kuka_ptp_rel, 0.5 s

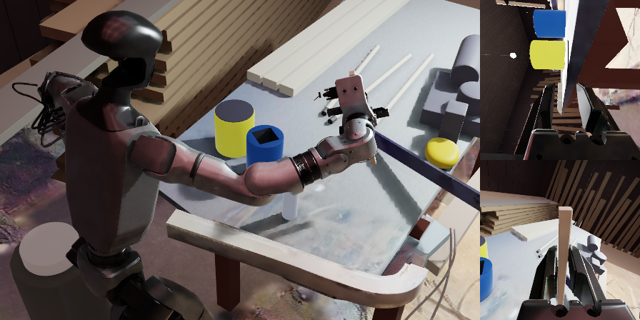R joints -62 -71 9 46 51 -2 68, 399 -271 303, 76 65 -2, 62 -72 31, 11. L joints -23 76 -92 14 38 -3 85, 163 194 2, 73 -69 1, 0 -1 -100, 27. Camera -428 -830 957, 51 56 -65, 74 -67 0

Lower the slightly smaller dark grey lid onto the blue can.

R: GRIP(0.0)
L: PTP_REL {A1 3.14, A2 -0.78, A3 6.93, A4 -0.66, A5 2.21, A6 -1.48, A7 -3.92}
L: GRIP(27.4)
